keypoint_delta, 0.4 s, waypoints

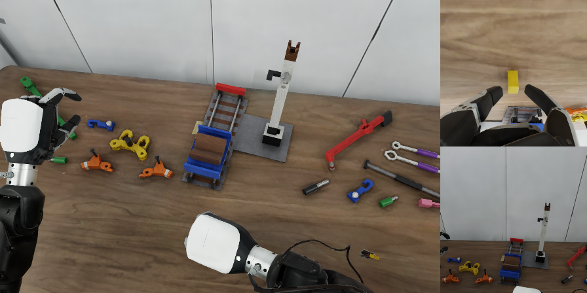R -26 726 166, 0 87 50, -100 -5 8, 27, tips -9 131 178, -6 179 172, -12 129 110, -34 125 105, -51 127 109. L -300 584 399, 53 58 62, 16 -79 60, 29, tips 53 131 170, 49 181 163, 41 132 105, 62 128 97, 78 128 96. Camera 759, -1 88 47, 100 1 0

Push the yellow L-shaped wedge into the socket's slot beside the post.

R499519501505500499496500500t500501500i500499500 L500500500501495504499505496t500501500i500500500
